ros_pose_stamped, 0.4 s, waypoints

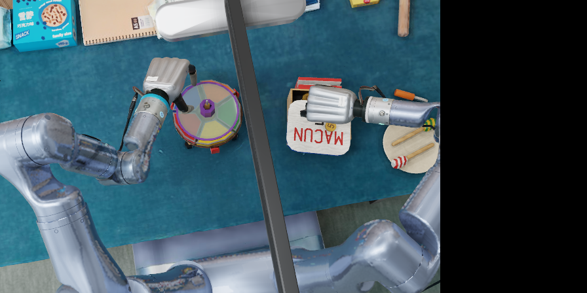R 377 -256 110, 18 -2 -98, 17 98 1, 13, tips -8 105 112, -23 115 143, -29 85 92, -45 83 82, -60 78 70. L 417 44 221, -12 -47 -87, 96 -27 2, 49, tips -1 88 123, 15 128 146, 19 66 66, 34 65 59, 50 71 53. Camera -5 43 1221, 28 -4 -96, -15 -99 0
right_pose: {position: {x: 0.3772, y: -0.2557, z: 0.1097}, orientation: {x: 0.087, y: 0.992, z: -0.004, w: 0.089}}
right_gripper: {position: 0.0133}
right_thumb: {thumb_x: -0.0083, thumb_y: 0.1046, thumb_z: 0.1119}
right_index: {index_x: -0.0228, index_y: 0.1146, index_z: 0.1428}
right_middle: {middle_x: -0.0295, middle_y: 0.0848, middle_z: 0.0920}
right_ring: {ring_x: -0.0450, ring_y: 0.0828, ring_z: 0.0820}
right_little: {little_x: -0.0600, little_y: 0.0779, little_z: 0.0703}
left_pose: {position: {x: 0.4170, y: 0.0436, z: 0.2206}, orientation: {x: 0.773, y: 0.583, z: -0.194, w: 0.159}}
left_gripper: {position: 0.0494}
left_thumb: {thumb_x: -0.0012, thumb_y: 0.0879, thumb_z: 0.1232}
left_index: {index_x: 0.0151, index_y: 0.1282, index_z: 0.1457}
left_middle: {middle_x: 0.0187, middle_y: 0.0655, middle_z: 0.0663}
left_ring: {ring_x: 0.0338, ring_y: 0.0655, ring_z: 0.0591}
left_little: {little_x: 0.0499, little_y: 0.0712, little_z: 0.0532}

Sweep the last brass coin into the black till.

right_pose: {position: {x: 0.3528, y: -0.2669, z: 0.1114}, orientation: {x: 0.092, y: 0.992, z: -0.007, w: 0.087}}
right_gripper: {position: 0.0119}
right_thumb: {thumb_x: -0.0083, thumb_y: 0.1045, thumb_z: 0.1120}
right_index: {index_x: -0.0228, index_y: 0.1149, index_z: 0.1429}
left_pose: {position: {x: 0.4174, y: 0.0438, z: 0.2209}, orientation: {x: 0.773, y: 0.583, z: -0.195, w: 0.158}}
left_gripper: {position: 0.0553}
left_thumb: {thumb_x: -0.0013, thumb_y: 0.0887, thumb_z: 0.1222}
left_index: {index_x: 0.0153, index_y: 0.1269, index_z: 0.1455}
